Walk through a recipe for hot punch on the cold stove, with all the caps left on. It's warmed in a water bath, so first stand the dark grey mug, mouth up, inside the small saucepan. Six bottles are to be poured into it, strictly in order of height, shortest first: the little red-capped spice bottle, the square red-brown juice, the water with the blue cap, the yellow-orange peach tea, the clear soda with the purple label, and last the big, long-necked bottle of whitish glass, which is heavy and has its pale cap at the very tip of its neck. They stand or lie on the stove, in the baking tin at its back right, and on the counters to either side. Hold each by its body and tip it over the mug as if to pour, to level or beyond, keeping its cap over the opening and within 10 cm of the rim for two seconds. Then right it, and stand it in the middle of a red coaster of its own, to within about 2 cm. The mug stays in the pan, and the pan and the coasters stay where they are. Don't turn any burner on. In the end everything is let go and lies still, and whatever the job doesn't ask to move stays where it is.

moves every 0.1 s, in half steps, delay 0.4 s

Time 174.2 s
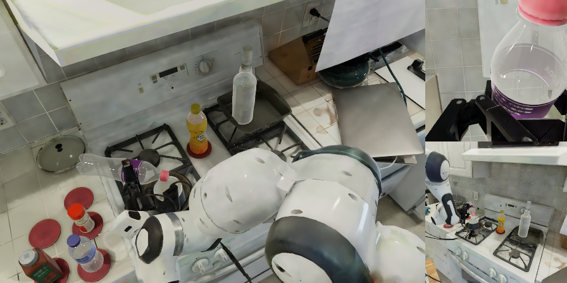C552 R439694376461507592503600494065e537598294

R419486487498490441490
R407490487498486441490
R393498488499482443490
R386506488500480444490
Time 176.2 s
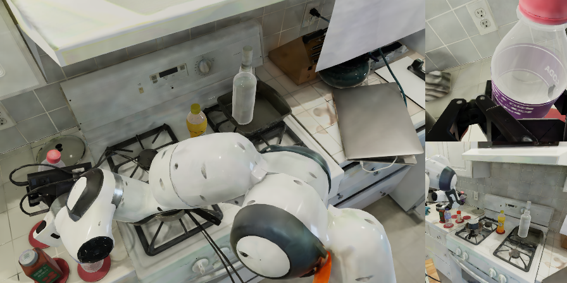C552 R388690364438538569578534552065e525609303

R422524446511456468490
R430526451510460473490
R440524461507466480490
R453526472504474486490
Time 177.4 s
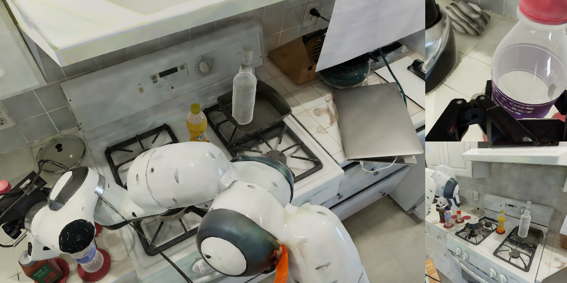C552 R370702348428553545553499585065e514620306

R483502494498494501490
R483496494497494502490
R483494494499494503490
R483492494499494503490
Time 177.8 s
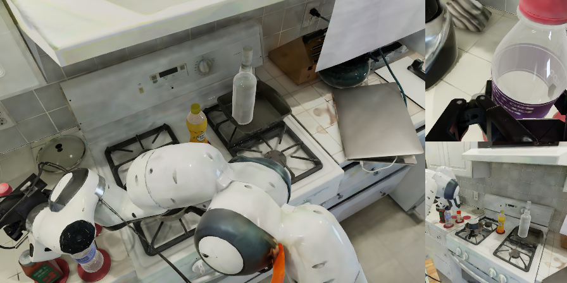C552 R370704348428554544552499585065e513622307

R483494494498494501490
R485494495
R489498497
R495500499
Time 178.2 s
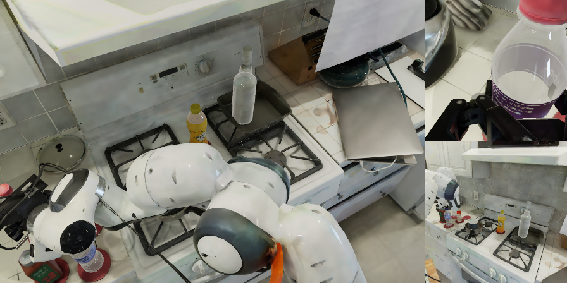C552 R370705348428554544552499586065e513623307

hold
hold
hold
hold
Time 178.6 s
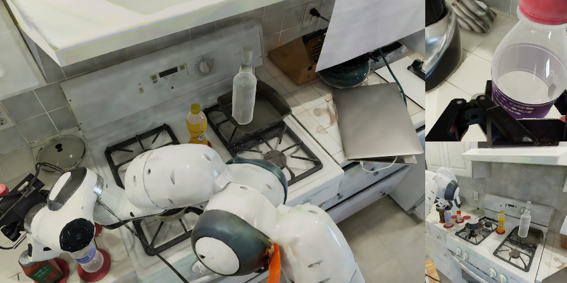C552 R368704347427553542550499587065e512623307

hold
R500506500
R498514501
R498518501
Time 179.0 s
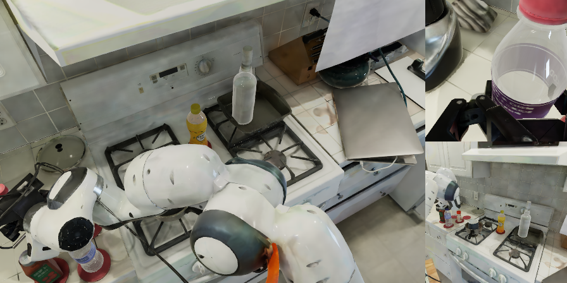C552 R367704347427554542549500587065e512624307

R497520502
R497514502
R497508502
R497502502
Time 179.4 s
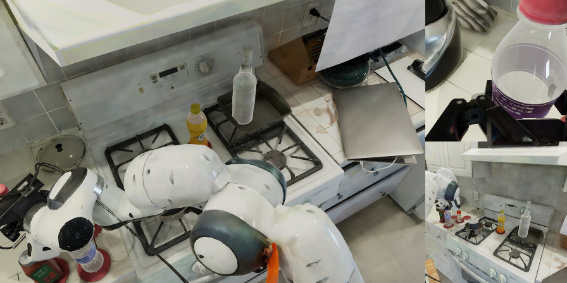C552 R367705347427554542550500587065e512624307

R497500502
R497498502
R498498504
R498498504502500503522
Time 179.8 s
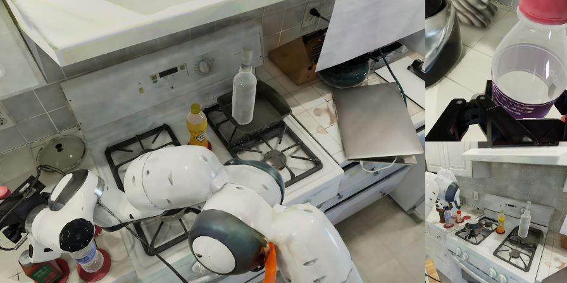C552 R367708347427555541550500587065e511625308

R499498503502502503522
R498500501499502503522
R500500500498502501515
R499500498498502501507
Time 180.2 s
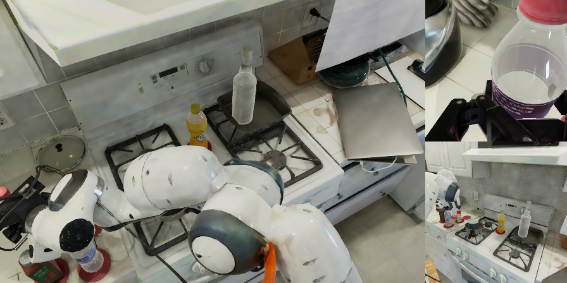C552 R367708347427554541549499587065e511626308

hold
hold
hold
hold
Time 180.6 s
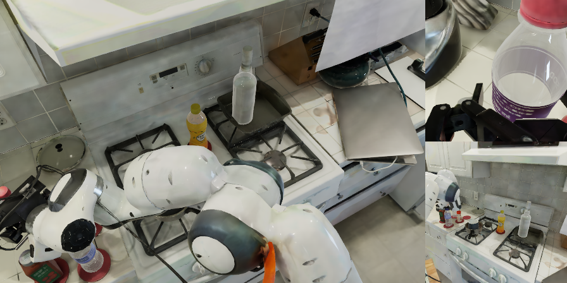C552 R367707348426553542549499587086e511626308

hold
hold
hold
R515492494
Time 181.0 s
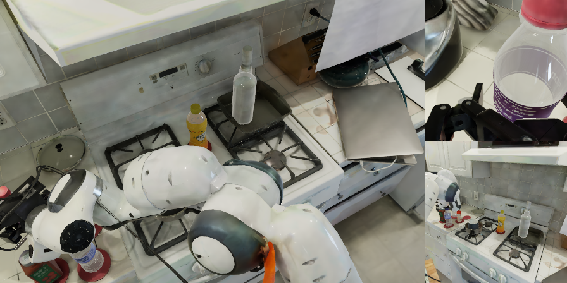C552 R367707347426553542549500587086e511626308

R527484487
R542472480
R558464476
R568456474
R574452473
R564462479
R552476486
R540486493
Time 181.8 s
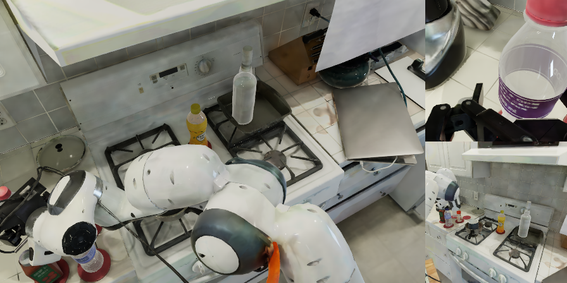C552 R368705345426553541549502587086e513623307

R530494496
R525496499
R523494500
R519492501
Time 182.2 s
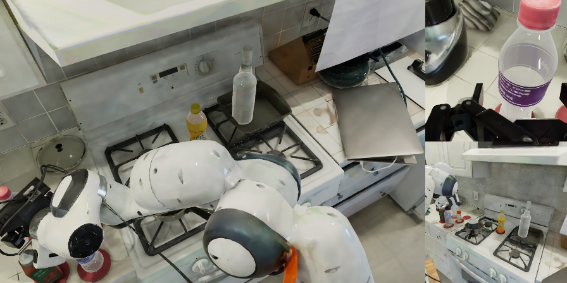C552 R374701342426553541549501587086e517617305

R514490501
R509492499
R502496499
hold
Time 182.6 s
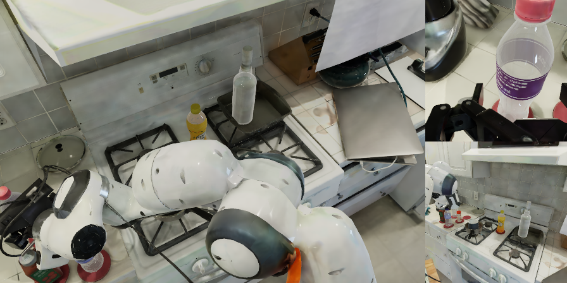C552 R376701342426554541549501587086e518615304

R496504500
R496504500
R496504500
R496504500
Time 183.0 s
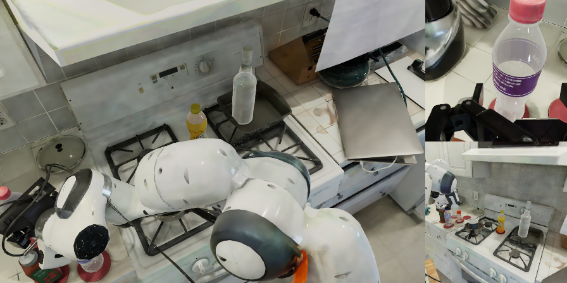C552 R378700342427554542550500587086e519613303

R496504500
R496504500
R496504500
R496504500
R496504500
R496502500
R496500500
R494498501
R494498501
R496498500
hold
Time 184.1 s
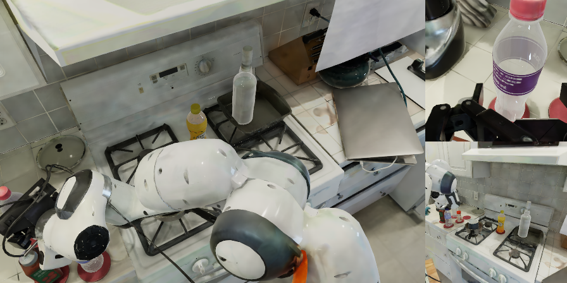C552 R378700342427554542550500587086e519614303

hold
hold
hold
R509498504495508503500
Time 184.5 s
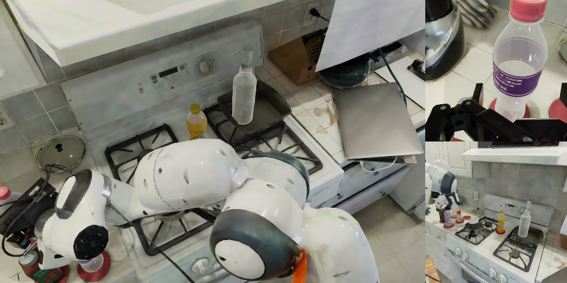C552 R377700342427554542550500587086e519614303

R518498508490514506500
R540494516481526511500
R562492519474534515500
R585488522471540517500
R602480524471544517500
R613474522472544519500
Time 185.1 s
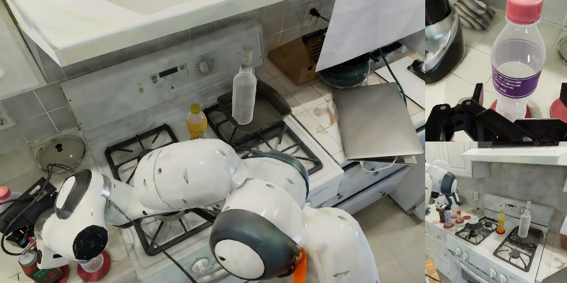C552 R377700342427553543553504585086e519614304

R619470521474546520500
R625470520475546521500
R628472520475546521500
R629472522476546523500
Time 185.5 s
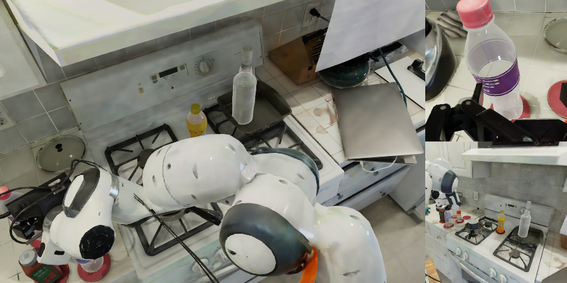C552 R384700346430554547566522572086e523611304

R630472524477546525500
R630474524477548525500
R630474524478548526500
R628474525479546528500
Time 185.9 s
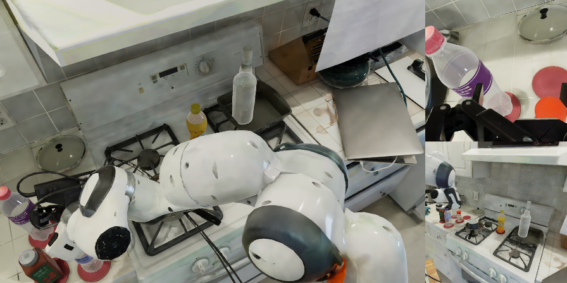C552 R397697350435553554575540552086e531604300

R626474526481546527500
R626474529482546529500
R626476529482546529500
R624476530483546531500
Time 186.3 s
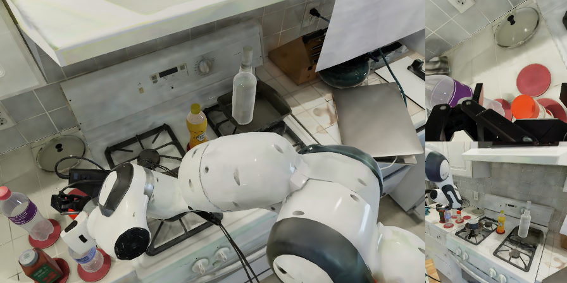C552 R411694355440553560578556528086e537598293

R622478531484546532500
R620480534484544532500
R619482537485544534500
R619482542485544534500
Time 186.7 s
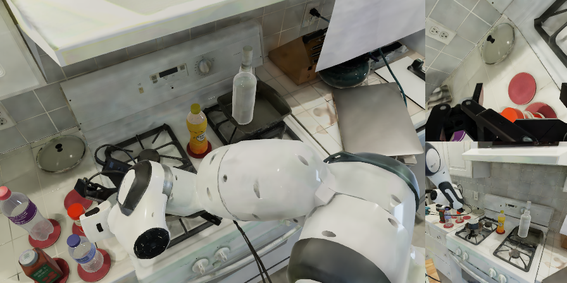C552 R425692360446552566571570504086e543593286

R618484544485544534500
R617486545486544536500
R612488546486542536500
R611490547487542538500
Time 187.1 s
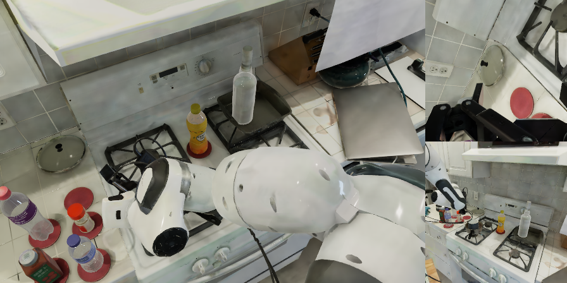C552 R440690367452550572555581480086e546590279

R608492550489542537500
R606494551489542537500
R605496552489540537500
R603496553490540538500
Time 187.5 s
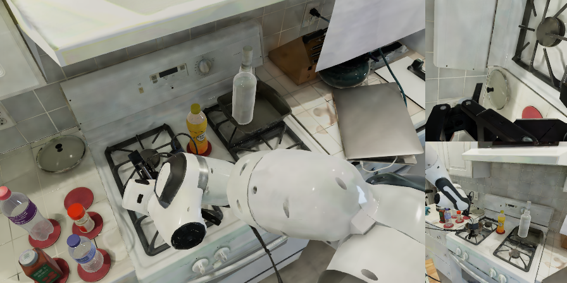C552 R453690375458548577533587464086e549589276

R601498554492538537500
R598500556493538539500
R595502556493538539500
R593506557493536539500
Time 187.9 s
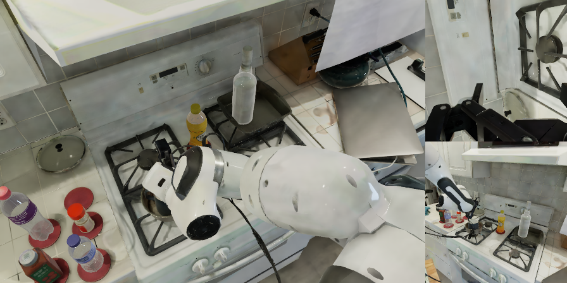C552 R466691384465547581508588453086e550589275

R590510559492536537500
R589516561492536537500
R586518563493534539500
R580518567493534539500
